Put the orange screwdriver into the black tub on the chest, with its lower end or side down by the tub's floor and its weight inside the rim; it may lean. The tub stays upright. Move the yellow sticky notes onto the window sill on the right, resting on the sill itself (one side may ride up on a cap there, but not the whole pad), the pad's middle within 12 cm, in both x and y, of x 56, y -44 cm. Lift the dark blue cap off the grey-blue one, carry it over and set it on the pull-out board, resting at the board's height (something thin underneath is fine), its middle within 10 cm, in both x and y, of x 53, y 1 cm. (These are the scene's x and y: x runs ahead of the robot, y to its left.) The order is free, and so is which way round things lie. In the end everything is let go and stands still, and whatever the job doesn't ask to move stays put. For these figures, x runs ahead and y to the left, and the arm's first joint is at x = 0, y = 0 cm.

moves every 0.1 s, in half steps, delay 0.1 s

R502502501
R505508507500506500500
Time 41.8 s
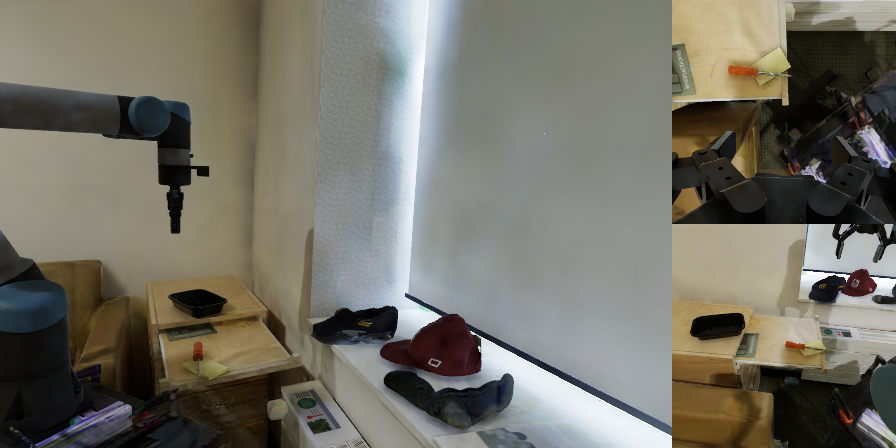C508 R402546502499600501536501407085

R510518515500512500500
R514530524500520500500
R518542529499524502500
R519552536499530502500
R520560541497534501500
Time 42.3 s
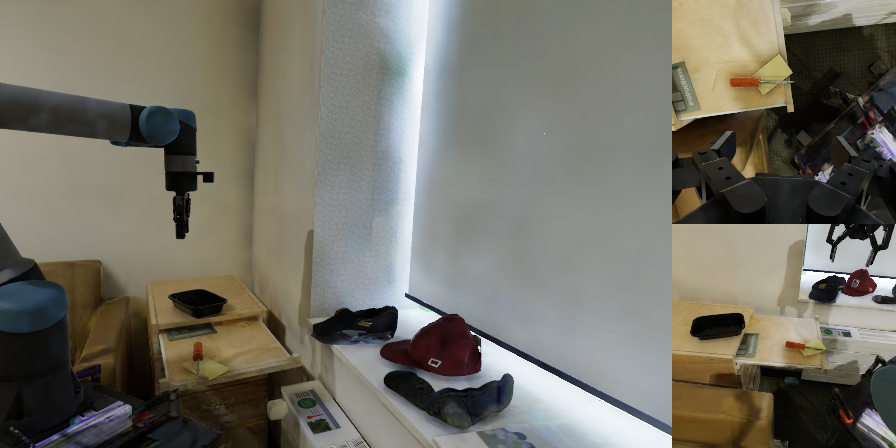C508 R406552507499600501521501402085

R520568546497538501500
R519578548497542501500
R516586548499546502500
R512592551499550502500
R509596549499552502500
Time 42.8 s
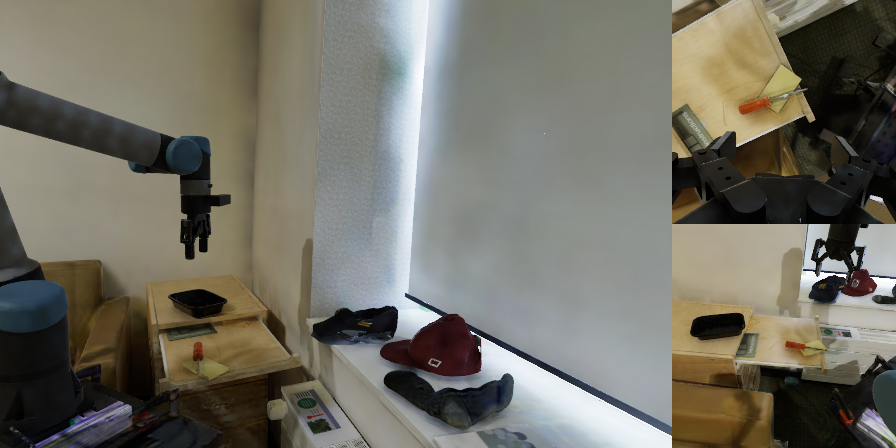C508 R410566517500600501491501400085

R504602549497552501500
R497606545497552501500
R494610543497554501500
R488610537499556502500
R484608532499554502500
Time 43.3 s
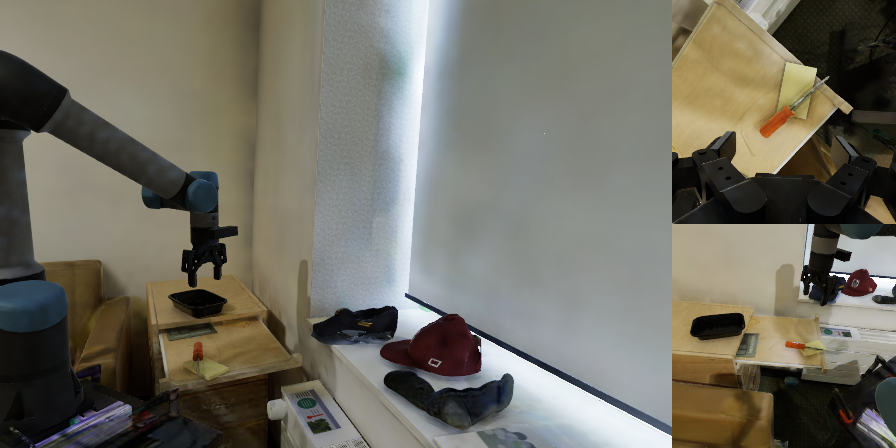C508 R411588529500600501451500413085

R478606527499552502500
R475602523497550501500
R471596518497548501500
R471590514498546499500
R470584508500542500500
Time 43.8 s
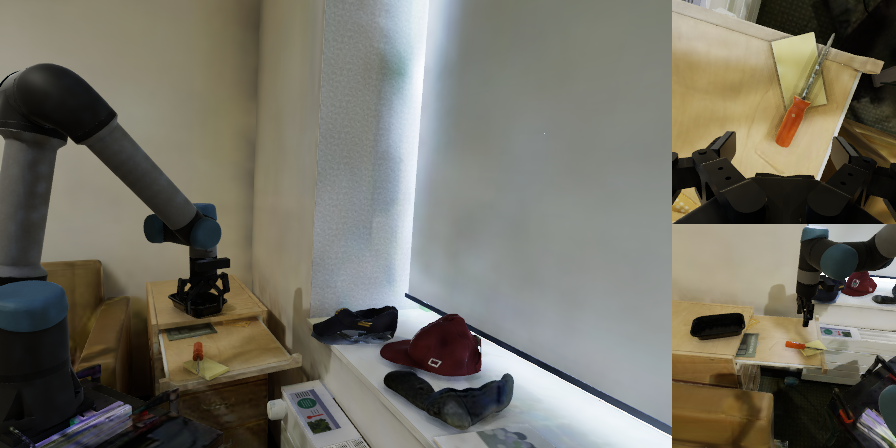C508 R407610535500600500420500440085

R472576505499538502500
R472568500499534502500
R476558498497528501500
R477548496497522501500
R481534496499516502500
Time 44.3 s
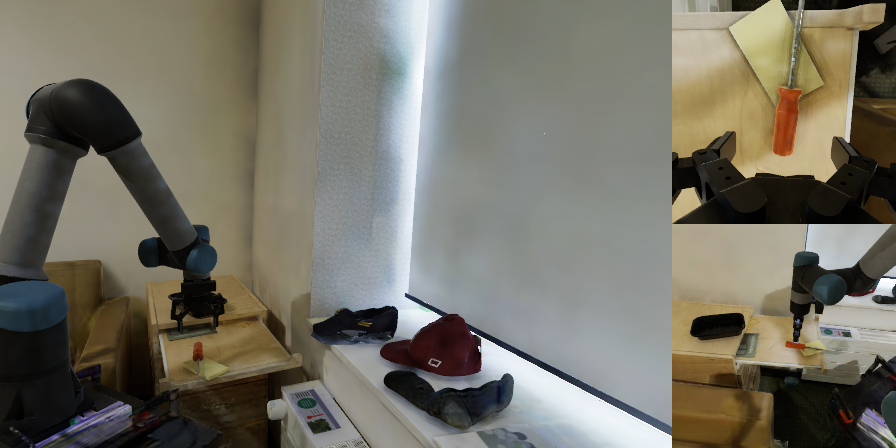C508 R402625537501600500407501464085

R487522495499510502500
R491512495
R494508494
R495506497
R496506495
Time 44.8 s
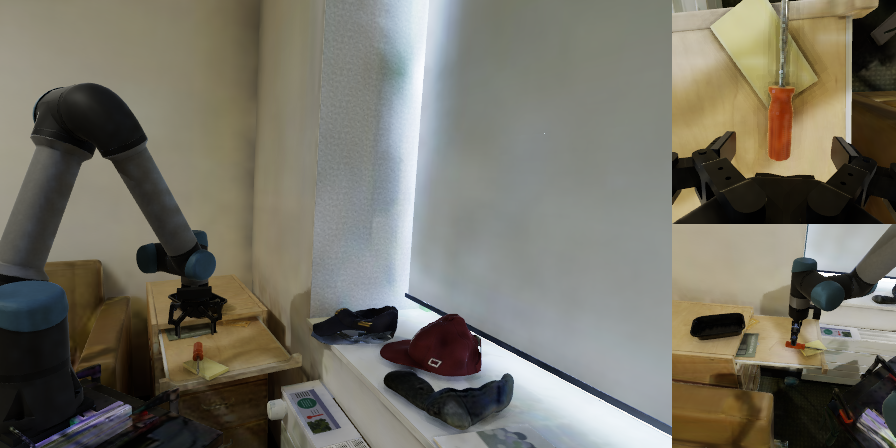C508 R401628537500600500405500470085

R496504495
R496504495
R497502498
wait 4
R502512501500500500461
R503524502500500500461
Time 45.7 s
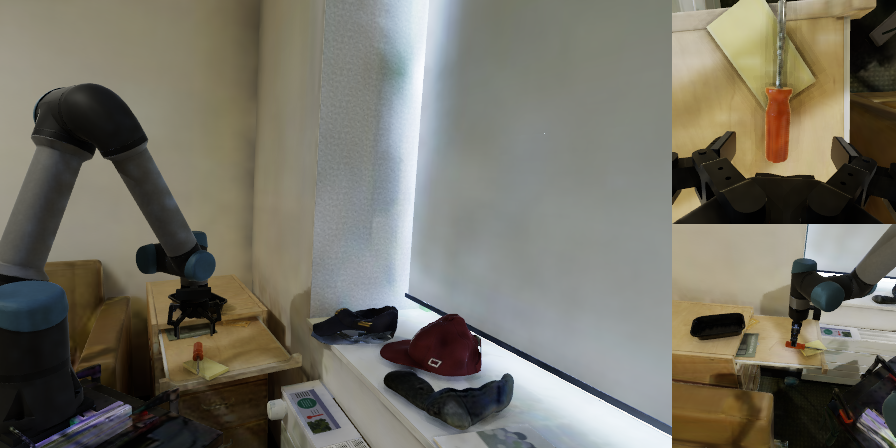C508 R400629536500600500405500470084

R505534503500498500464
R505532503500498500480
R505532503
R507532504
R509532505
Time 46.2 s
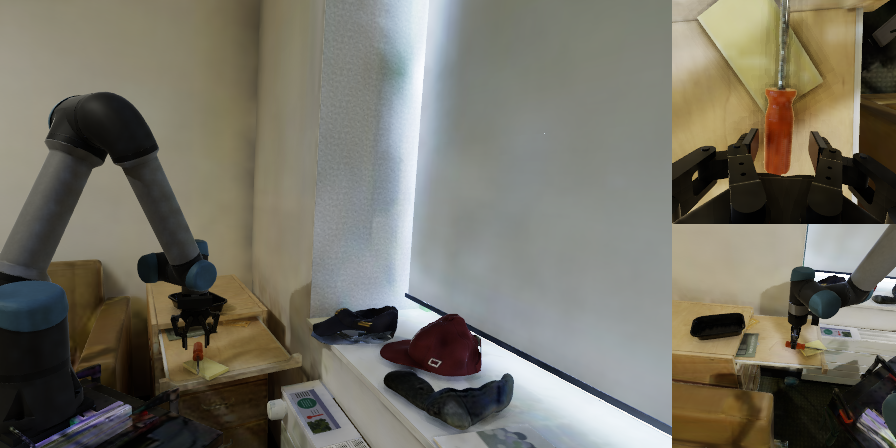C508 R401636537500600500405500468046

R507524504
R507516504
R505506503501500498460
R505504503501500498460
R503500502500500500460
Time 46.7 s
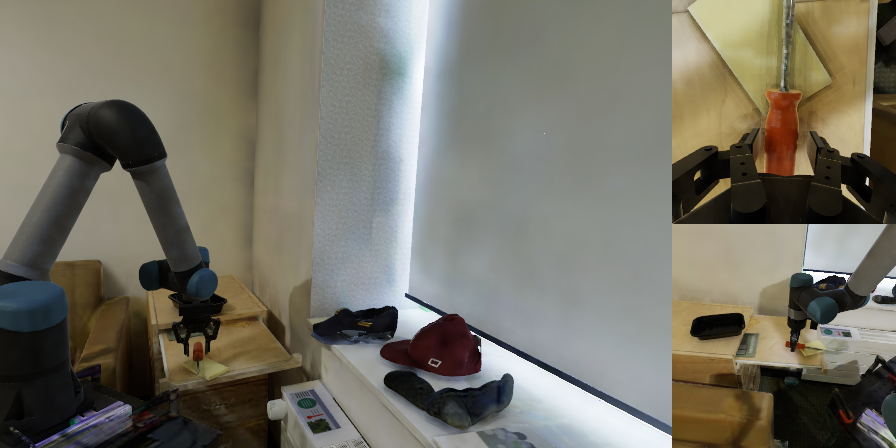C508 R401640537500600500405500468035

R503500502500500500473
R502500501500500500473
R504500500500500500473
R503488499
R503476499
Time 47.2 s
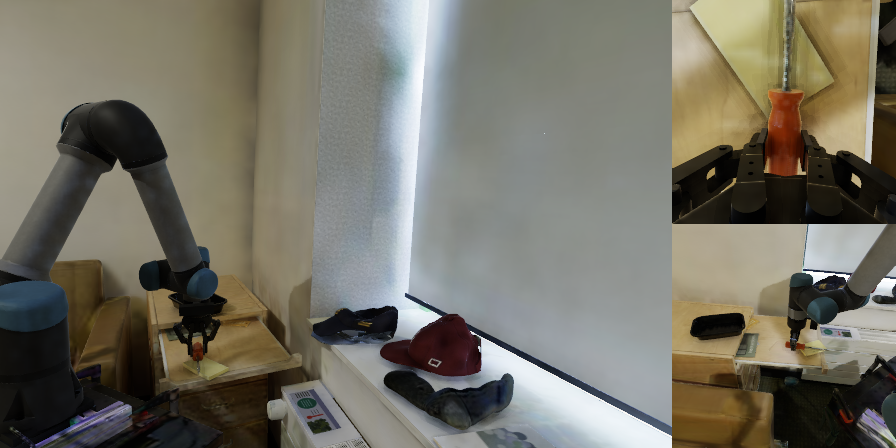C508 R402640538500600500405500468027

R500466500
R501464503
R502464504
R502462504
R502462504
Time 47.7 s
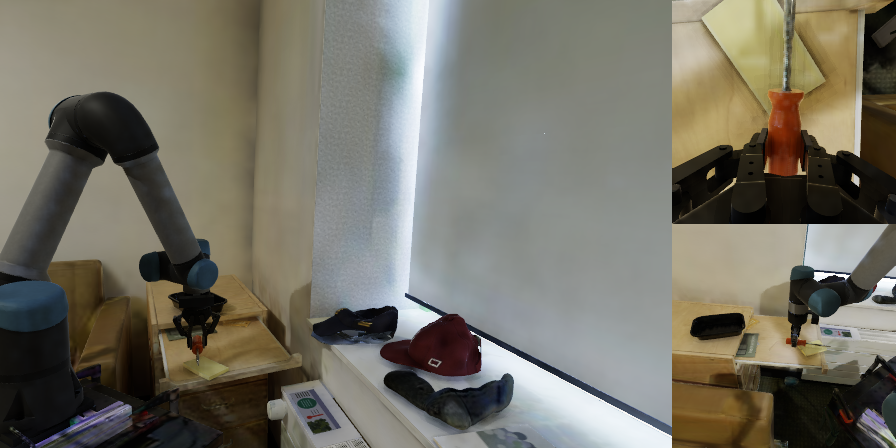C508 R401634537500600499405499468027

R502460504
R502462504
R502460504
R502460504
R502460504
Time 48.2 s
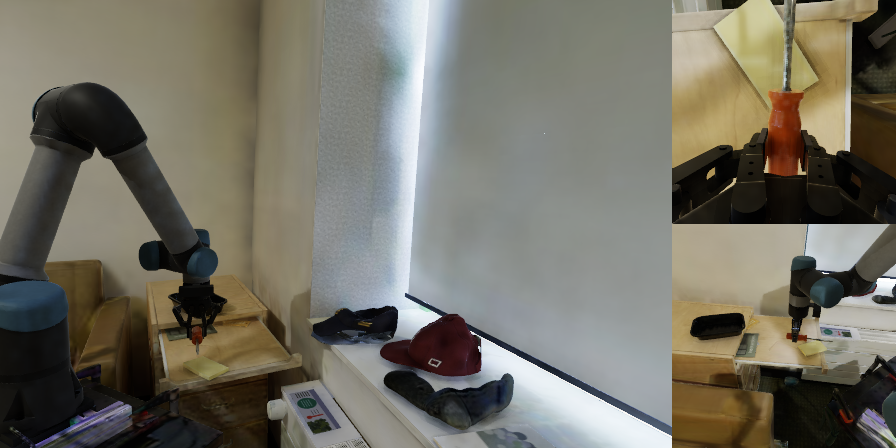C508 R401627537500600499405499468027

R502474504
R502486504
R502494504
R502494504
R502496504
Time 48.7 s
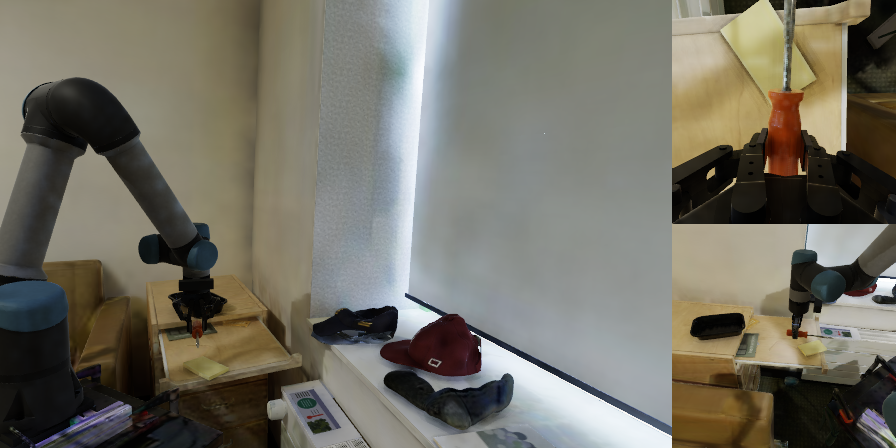C508 R402623537500600499405500468027

hold
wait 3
R500498507501498498490
R503496527501494498490
R503494559500488500490
R501494591499480502490
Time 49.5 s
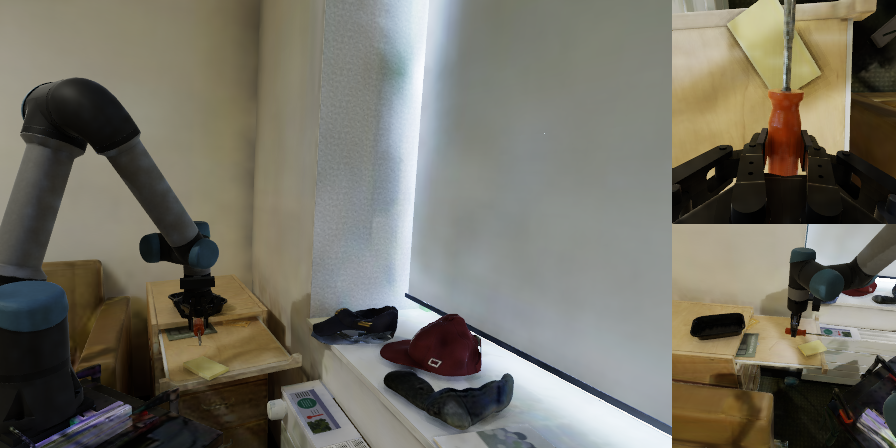C508 R402622541501600500406501466027

R496494620499474502490
R487494640500468500490
R475494656500466500490
R460496666500462500490
R446498672499462502490
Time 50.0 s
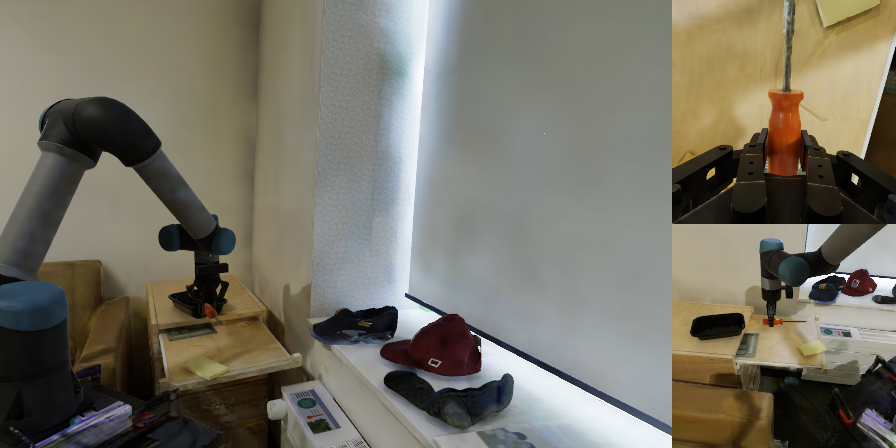C508 R400619570501600500416501446027

R429500669499460502490
R415502661499460502490
R406504649498460499490
R400506634498464499490
R399508615498466499490
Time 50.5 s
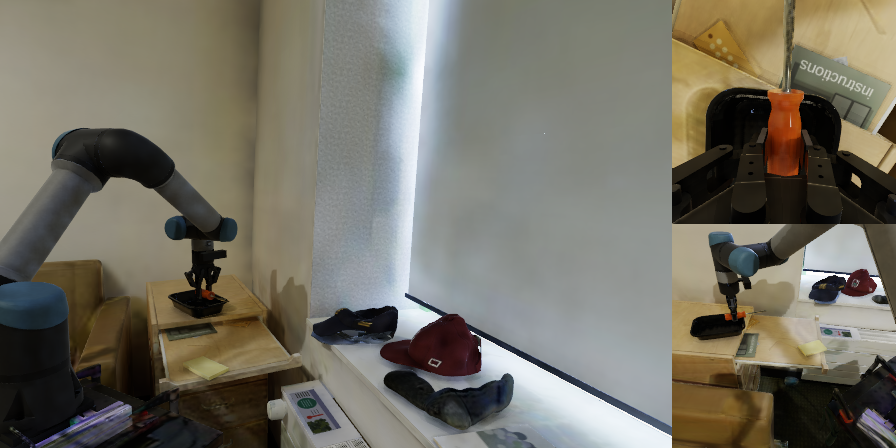C508 R383617608501600501436501423027

R404510595499470502490
R414512573499476502490
R433512552499482502490
R458512529498488499490
R481510510498494499490
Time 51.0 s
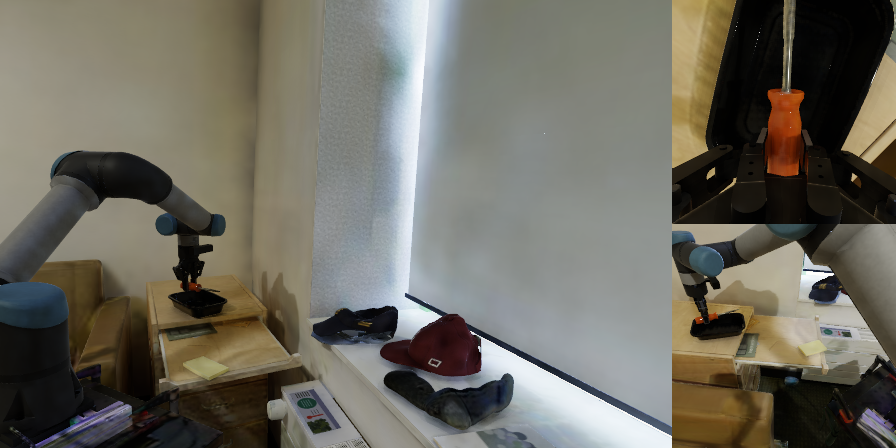C508 R364617627500600501453501412027

R493510500
R497510498
R498508499
R498508499
R498508499
R498506499
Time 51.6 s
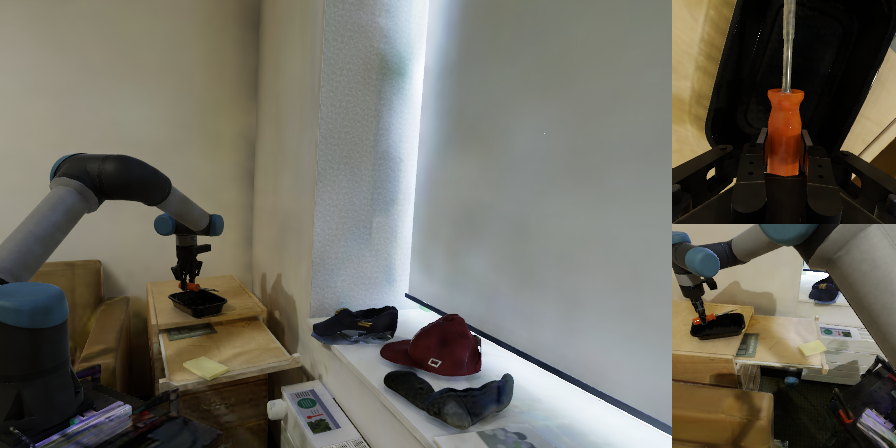C508 R363618627501600500454501411027

R498504499
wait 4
R499528497
R499576490499498502490
R496596486
R499564490
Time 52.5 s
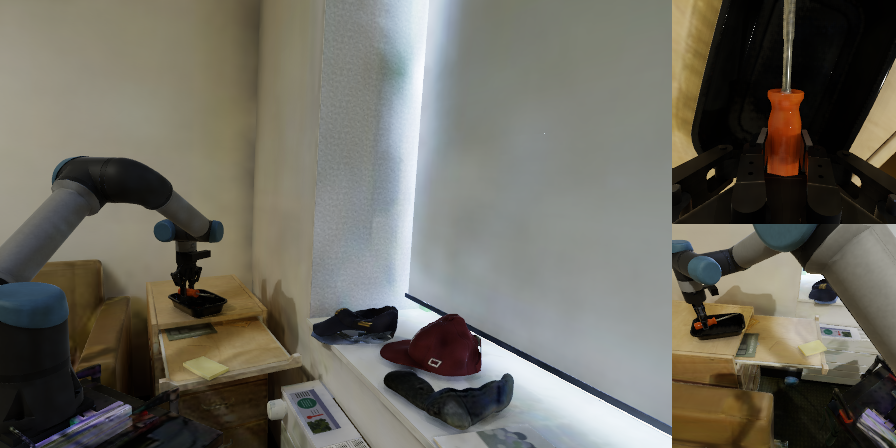C508 R363626626500600500454500411027

R502520497
hold
hold
hold
R503500499500500500517
R503498499500500500517
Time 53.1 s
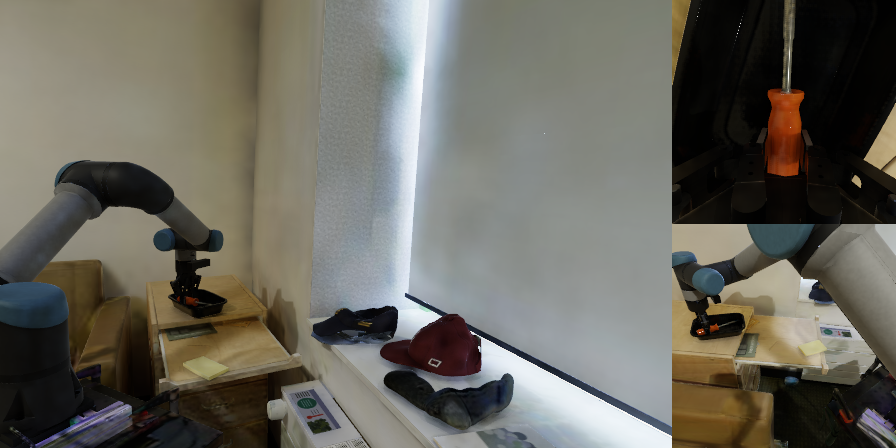C508 R362631626500600500455500411027

R501498498500500500517
R500498500501500498510
R500486500
R501472503
R499462502
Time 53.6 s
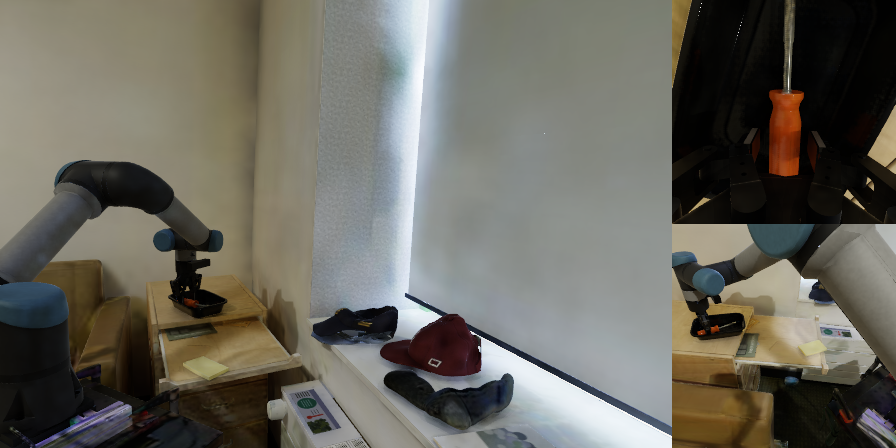C508 R363631625501600500455500411044

R499460502
R499458502
R498458503
R500458504
R500458504502500501540
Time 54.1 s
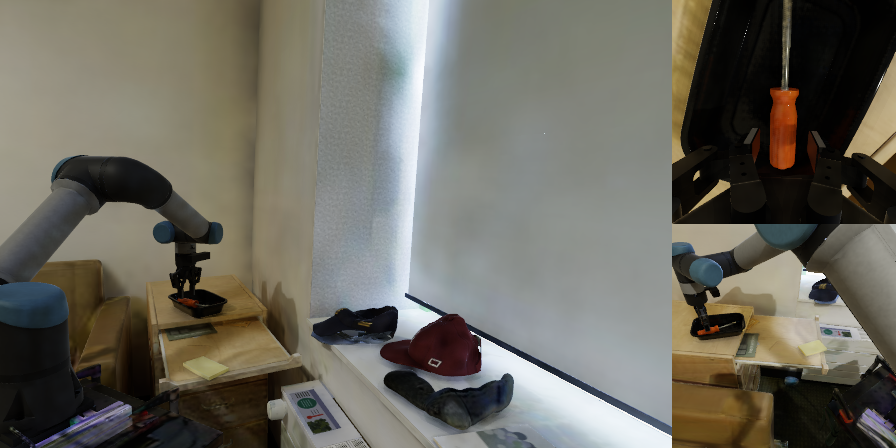C508 R363624625500600499455500411044

R498456503502500501540
R498456503502500501538
R500466504503500499525
R500480504503500499512
R500488504
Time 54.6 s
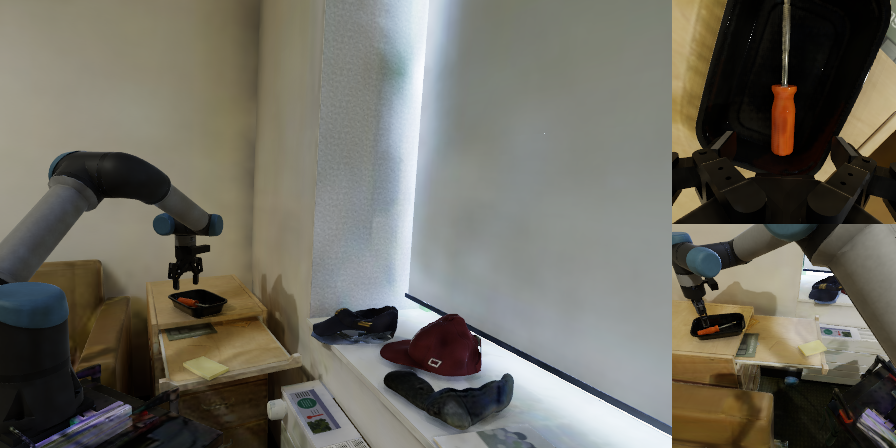C508 R363618625500600500455500411085

R499490502
R499490502
R499490502
R499494502
R499496502
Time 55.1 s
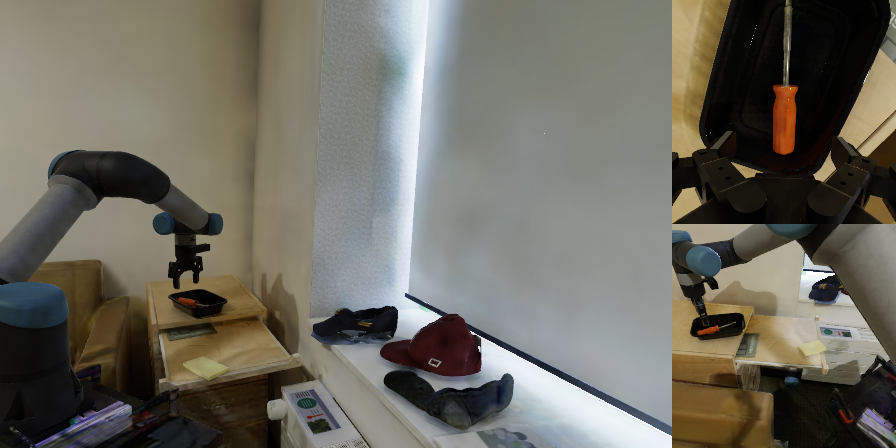C508 R363617625500600500455500411085

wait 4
R506500497
R528504484
R558508464500502500500
R587516441
R607520418498506499500
R622524395
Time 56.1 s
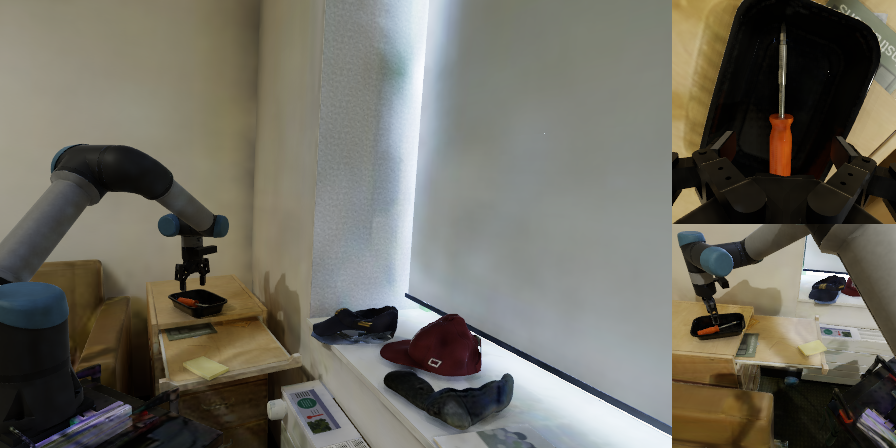C508 R373618618500600501454501411085

R629526371499508502500
R628528350499506502500
R620528331500508500500
R605528316500506500500
R589528309500508500500
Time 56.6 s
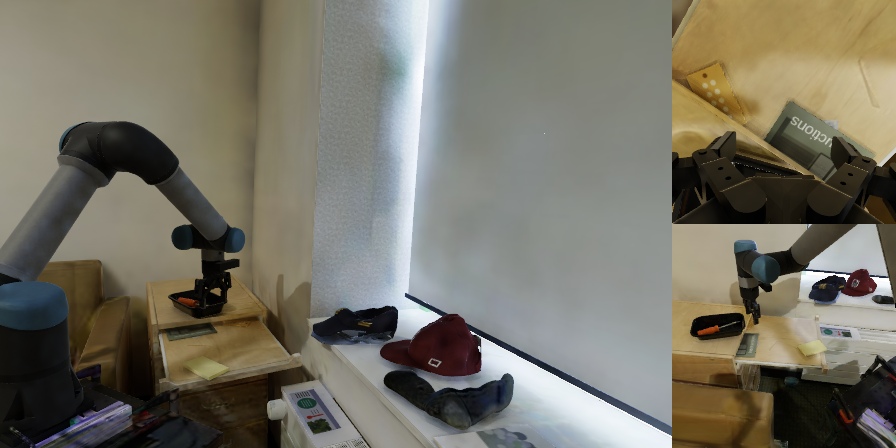C508 R400623587500600500449500414085

R567526306500508500500
R547524310500508500500
R526520317500506500500
R509520335499506502500
R498516354
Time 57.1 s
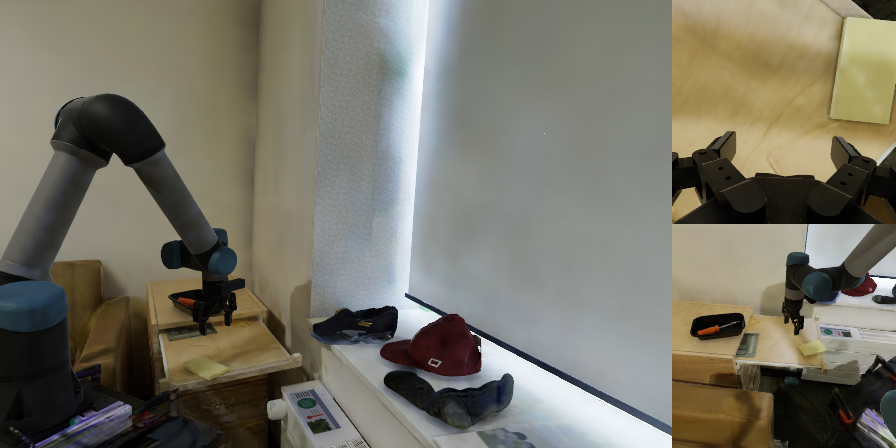C508 R413629540500600500444500417085

R491514382500504500500
R491510412
R492508445
R496504475
R498502492
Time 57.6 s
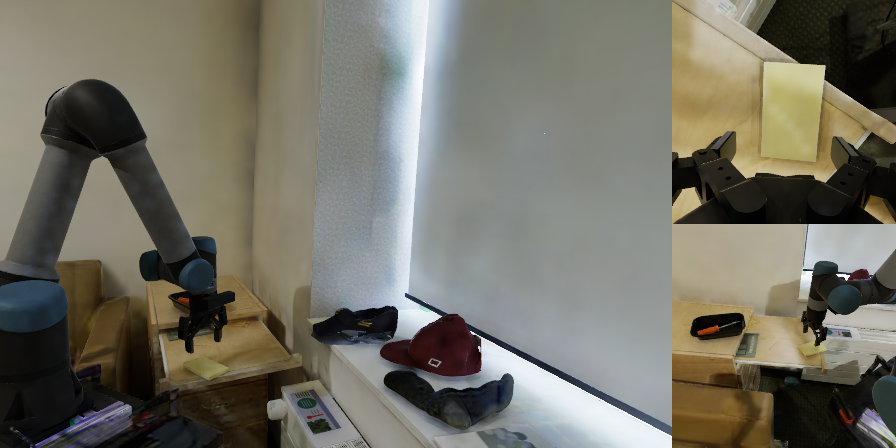C508 R411631523501600501443501418085

hold
R499502497
R499504497
R499502497
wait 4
R499514497
R499526497
R499534497
R499534497
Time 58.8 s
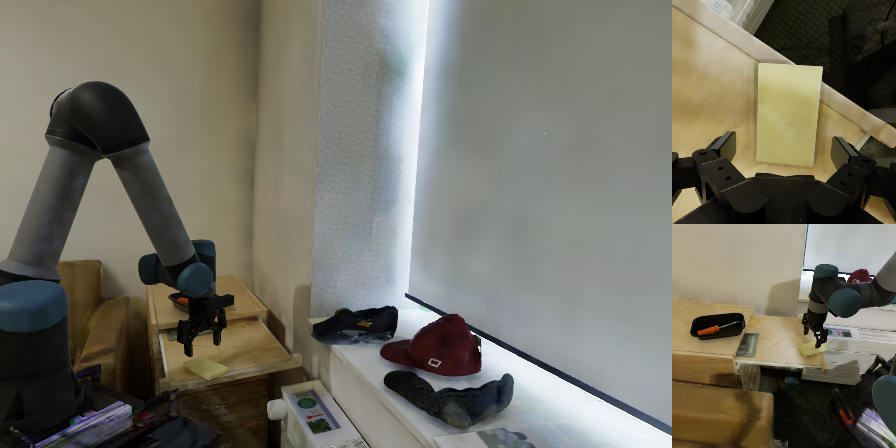C508 R411634522500600500443501418085

R499522497
R499522497
R498524499
R498534499
R498536499
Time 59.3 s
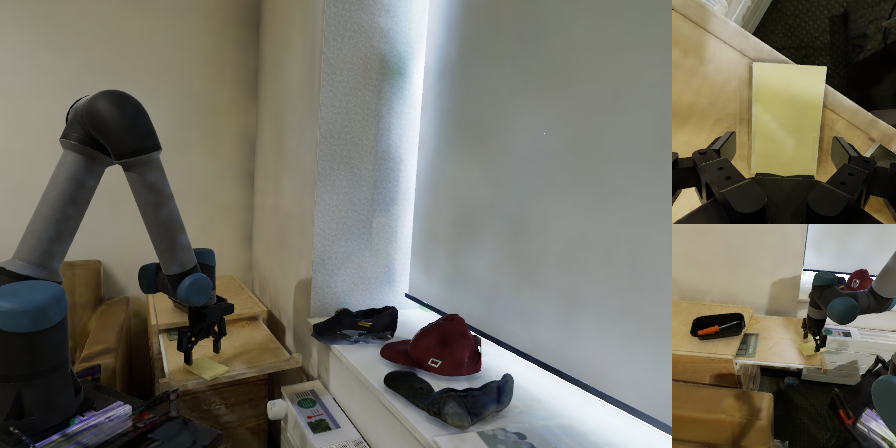C508 R411639522500600500443501418085

R498524499
R498516499
R498510499
R498510499500500500460
R498506499500500500460
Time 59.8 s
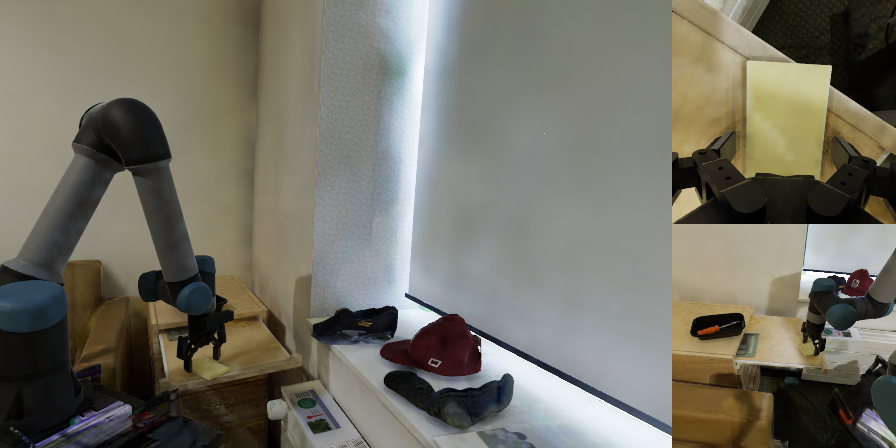C508 R411644522500600500443501418083

R500502500500500500460
R500500500500500500460
R500498500500500500460
R500500500500500500460
R500486500500500500460
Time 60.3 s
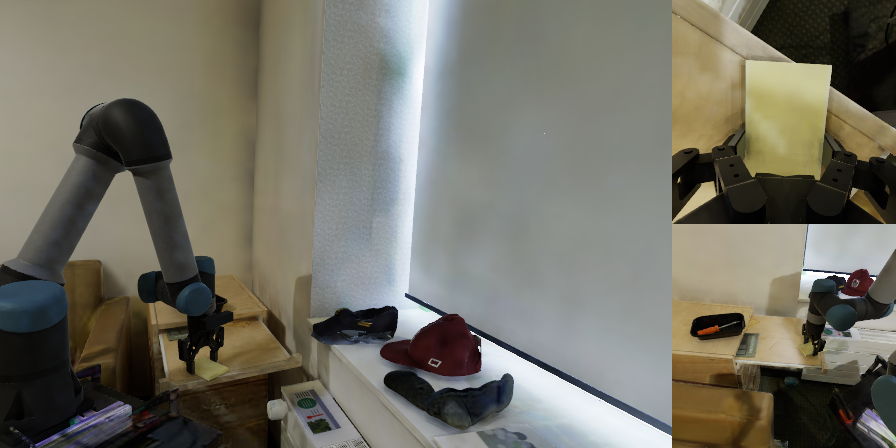C508 R410644521500600500443500418064

R500474500
R502464501
R502466501
R501466503
R501464503
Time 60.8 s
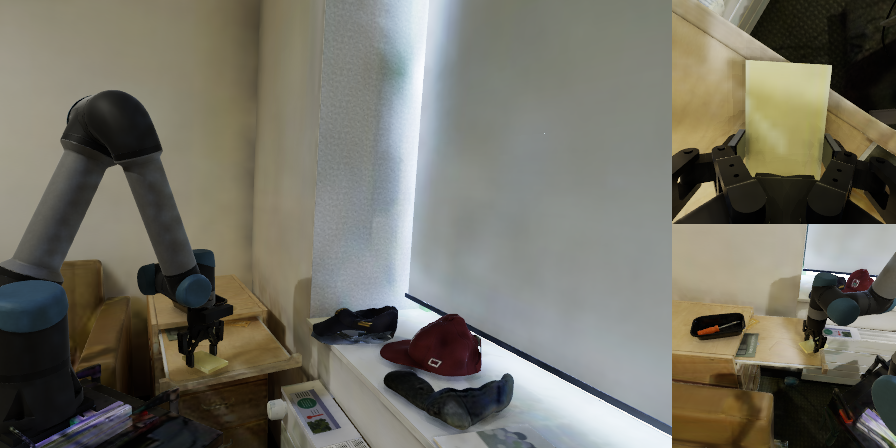C508 R410638521500600500443500418064

R502462504
R502464504
R502464504
R502464504
R502474504
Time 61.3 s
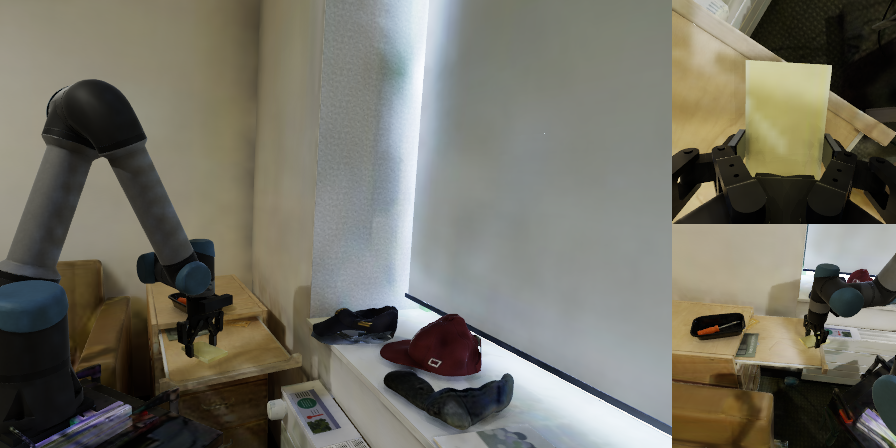C508 R410631521500600500443500418064

R504486505
R502496504
R502496504
R502496504
R502496504
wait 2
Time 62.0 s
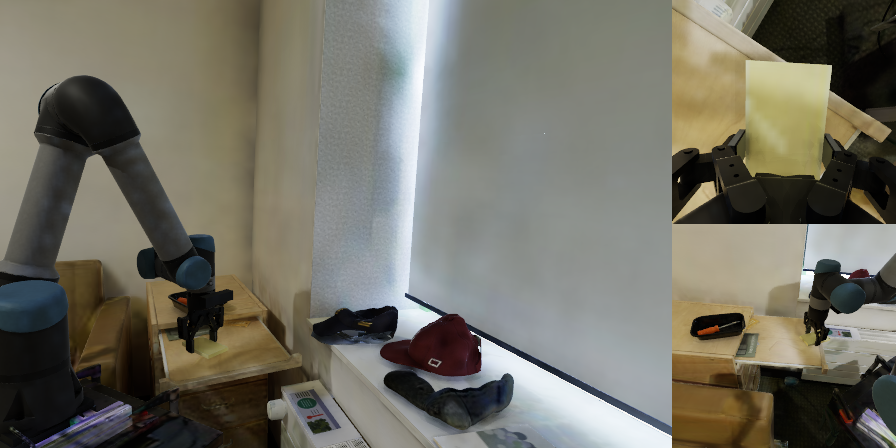C508 R410629521500600500443500418064

hold
R513498505500502500490
R554490515500508500490
R614480526500518500490
R674470530500526500490
R721460521499532502490
R753450502499536502490
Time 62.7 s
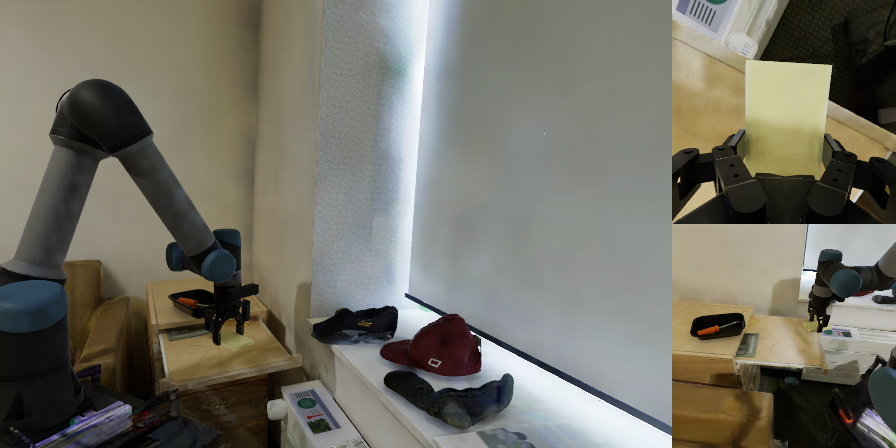C508 R438623527501600500432501427064

R771442473499540502490
R773436446500540500490
R758434420500540500490
R732436405500536500490
R691446400499532502490
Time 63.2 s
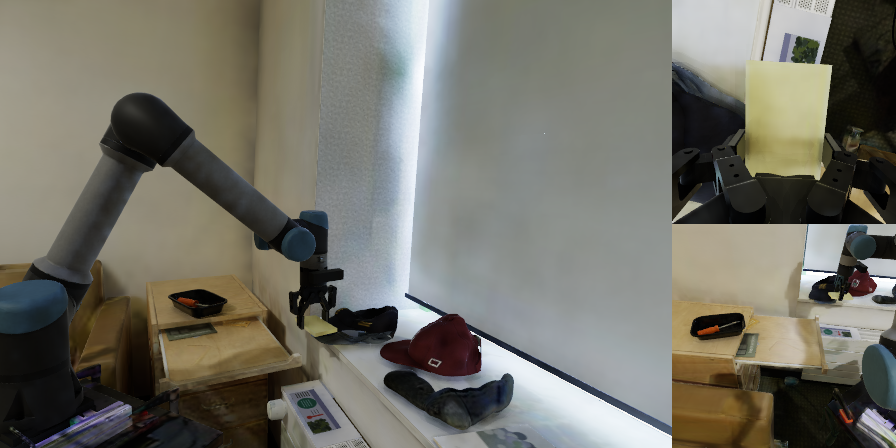C508 R492609517501600500414501448064

R643460411499524502490
R588478440499516502490
R537494471499506502490
R508504491
R499508497
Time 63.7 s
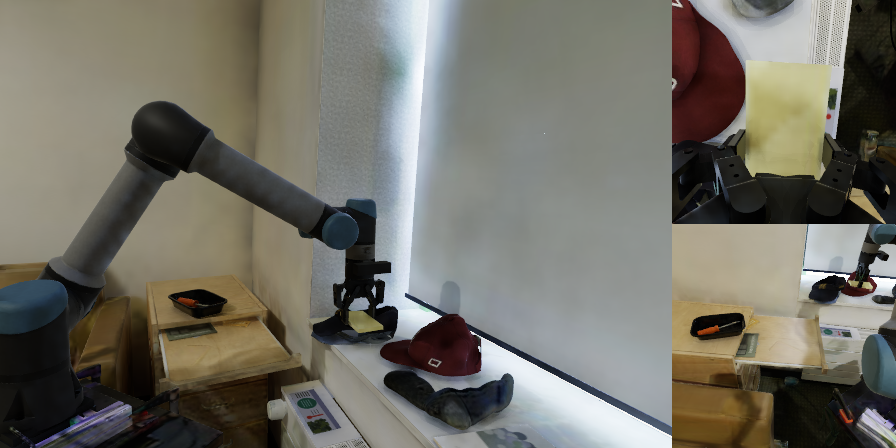C508 R517601503501600500408500461064

R501508498
R501508498
R499508497
R499506497
hold
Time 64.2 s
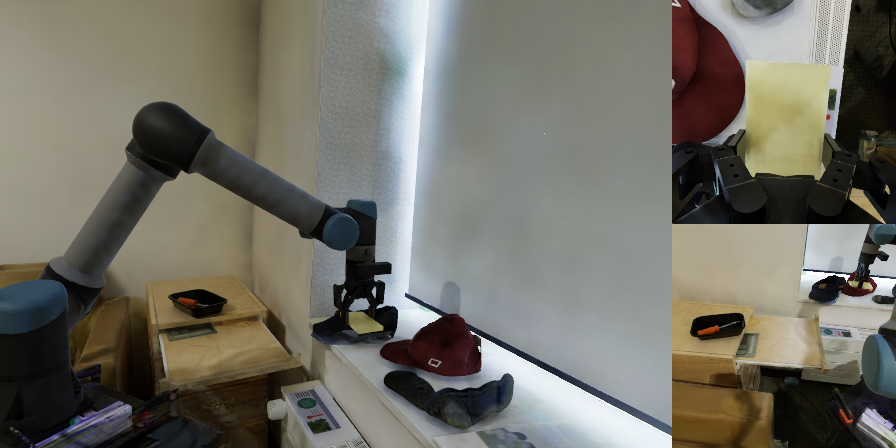C508 R517601503500600500408500461064

hold
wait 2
R504546500
R508632502
R505668503
R499612502
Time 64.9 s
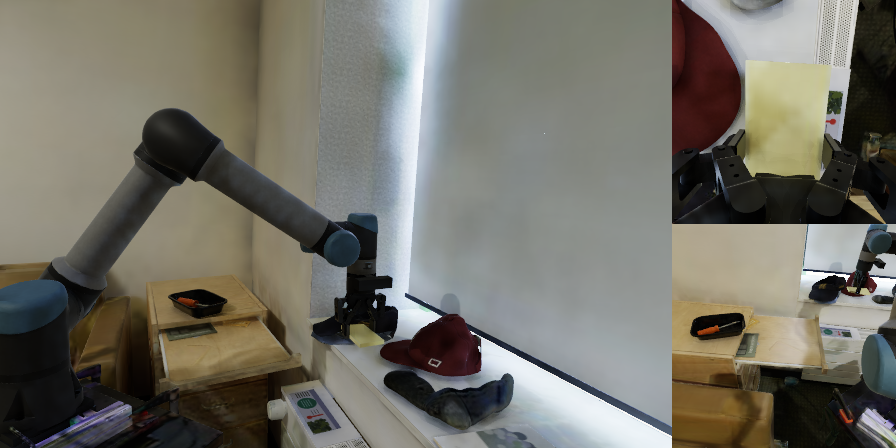C508 R518620503500600500408500461064

R497534501
hold
hold
hold
R497498501500500500514
R499498502500500500512
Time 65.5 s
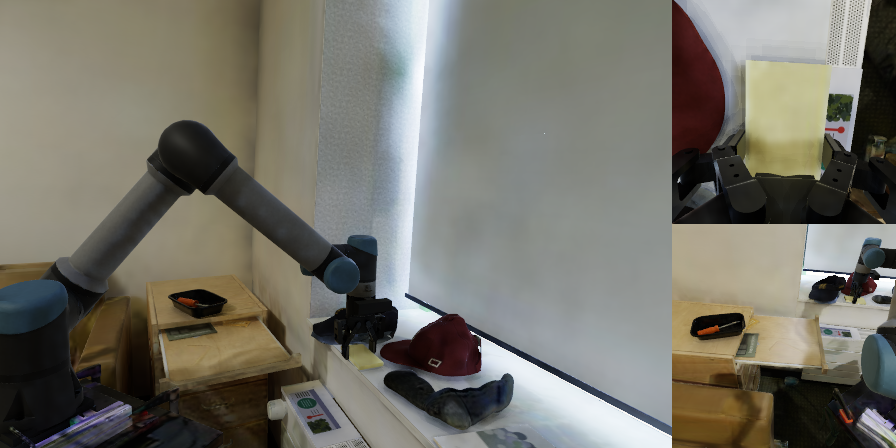C508 R518624503500600500408500461064

R499498502500500500512
R500496500501500498505
R500486500
R500474500
R502464501
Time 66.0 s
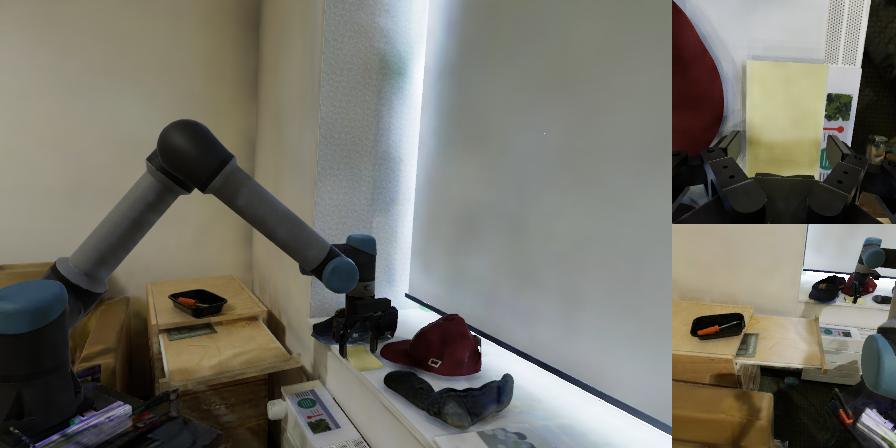C508 R518622503500600500408500461076

R502462501
R503462502
R503462502
R503464502
R503462502
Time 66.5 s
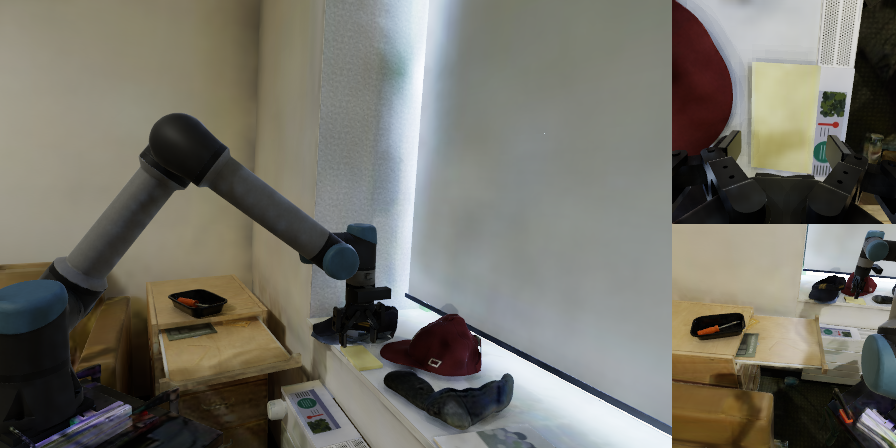C508 R517616503500600500408500461076

R503462502
R503460502
R502462501
R502462501
R503472502
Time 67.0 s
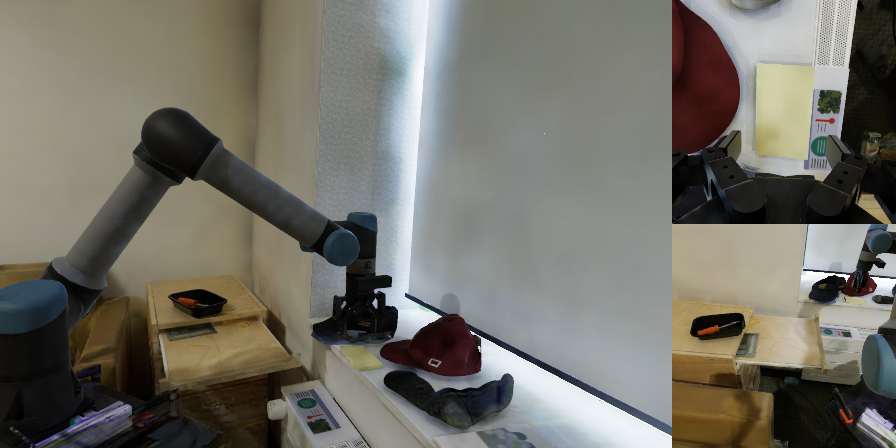C508 R517608503500600500408500461076

R503484502
R503494502
R502496501
R502496501
R502496501
R502496501
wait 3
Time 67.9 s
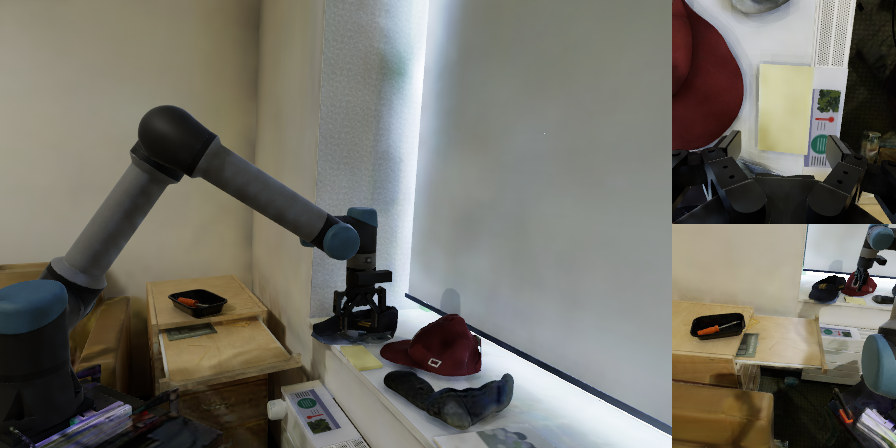C508 R518606503500600500408500461076

hold
R501498505500502500500
R499494522499510502500
R497490545496520502500
R493490568496528502500
R491490585495534501500
R484488597494540503500
R478486603492544502500
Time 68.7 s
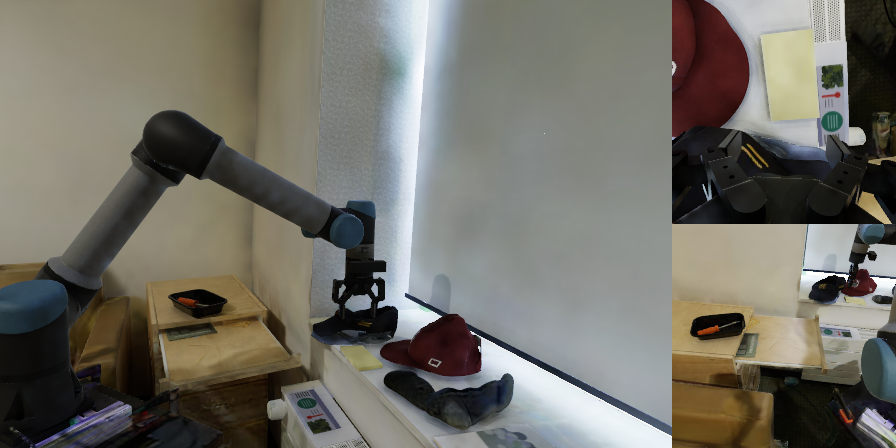C508 R517602516500600498402499479076

R473486604492544502500
R469488602491544499500
R467490594491540499500
R468494581491534499500
R474498561495526501500
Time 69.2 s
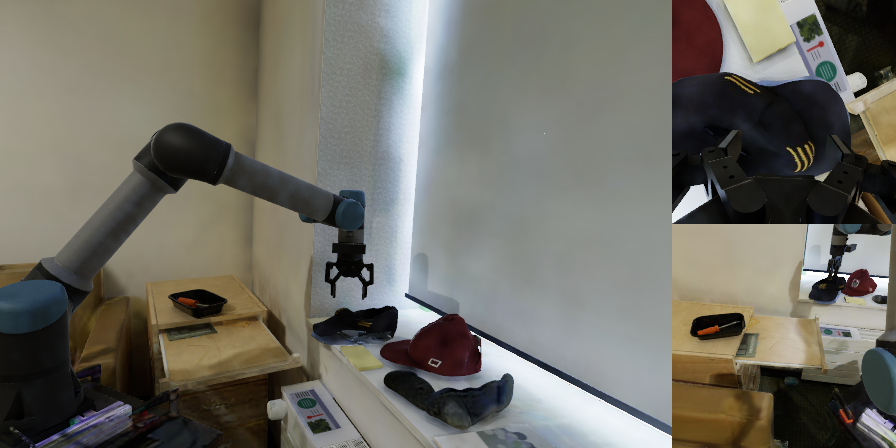C508 R511596539499600492401500513076

R483502538497516501500
R491508516497508501500
R496510502
R498512499
R498512499
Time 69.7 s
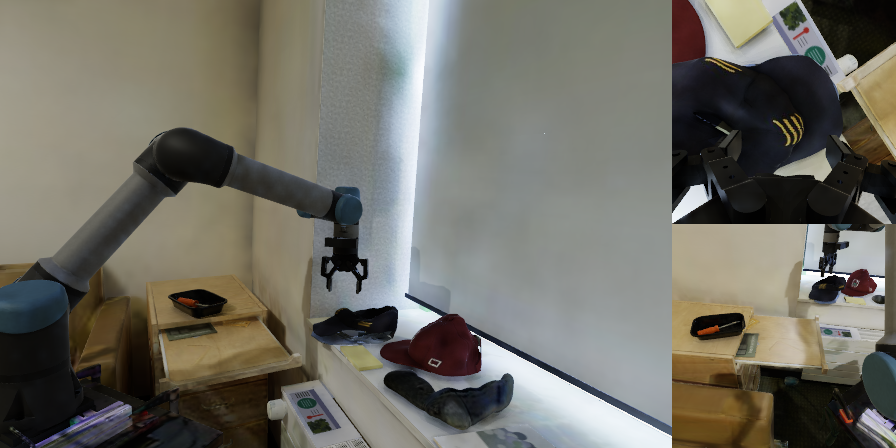C508 R508595546499600490403501522076

R498512499
R498508499
R498506499
hold
hold
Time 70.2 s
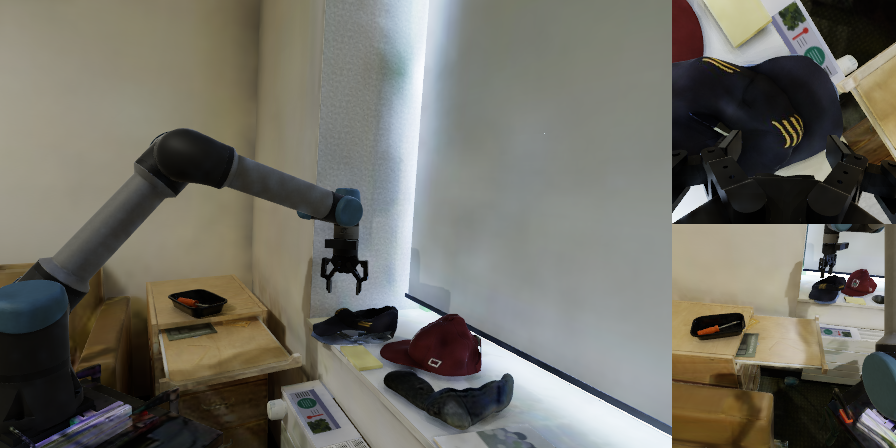C508 R508596545498599490403500522076

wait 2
R503512499
R507522500500498500500
R512532500
R513532498
R514530496
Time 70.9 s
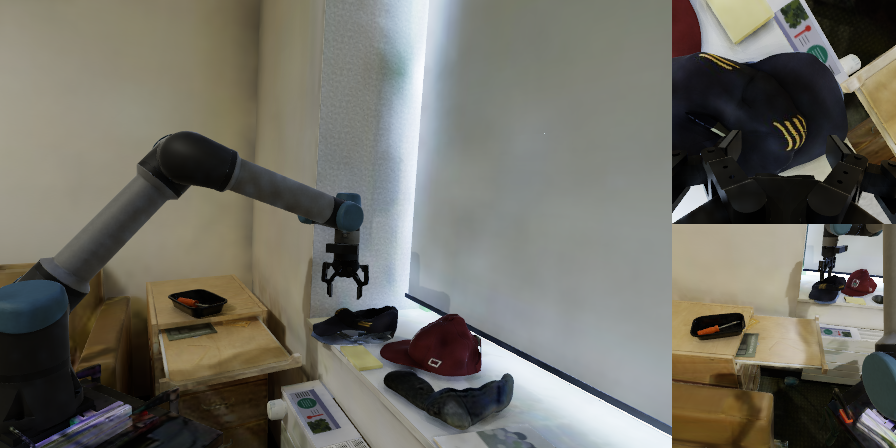C508 R509600546498599490402500521076

R509528496500498500480
R506530497500498500480
R505530496500500500483
R505530496
R503524495
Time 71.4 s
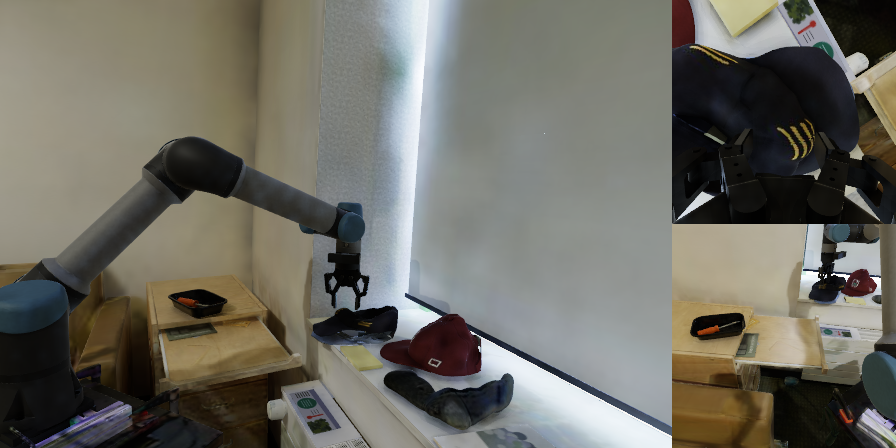C508 R510607546498599490402500521056

R502518497
R502512497
R504508498500500500460
R504506498500500500460
R504502498500500500460
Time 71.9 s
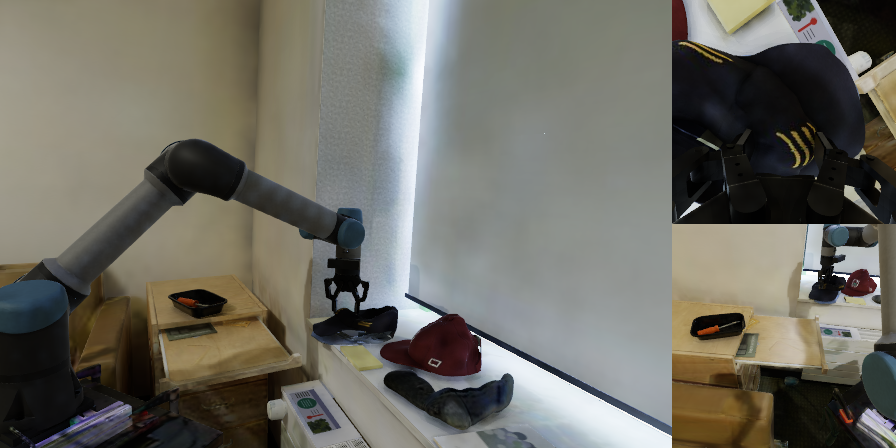C508 R510611546498599490402500521037

R504500498501500498463
R502500497501500498478
R502498497500500500484
R502496497500500500484
R504496498500500500484
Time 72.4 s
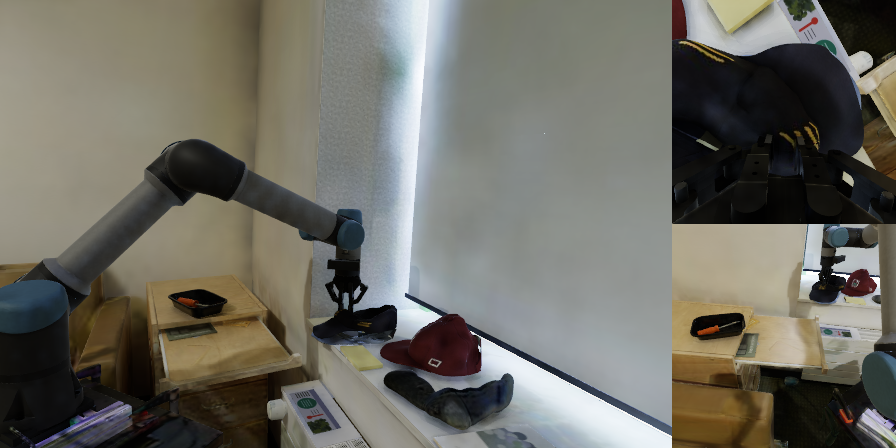C508 R510611545498599490402500521016

R503486499
R503472499
R500464500
R502462501
R502460501
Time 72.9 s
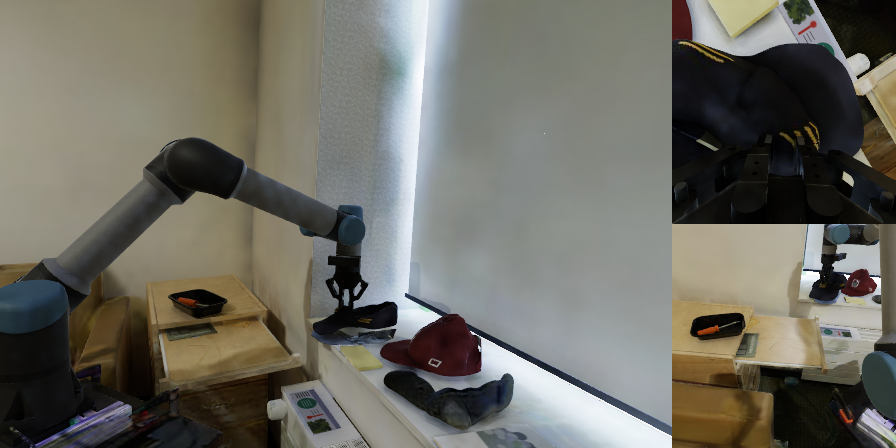C508 R510608545498599490402500521016

R502458501
R502468501
R503480502
R503490502
R502492501
